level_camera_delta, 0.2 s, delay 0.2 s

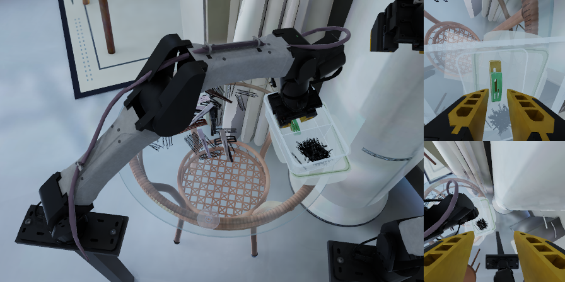R 312 386 439, 7 89 45, 99 -3 -11, 60. L 196 658 491, 21 97 12, 95 -23 21, 28. Camera 695, 0 84 55, 100 0 0

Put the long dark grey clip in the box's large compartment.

R500500500500500500501 L485403497507500487499
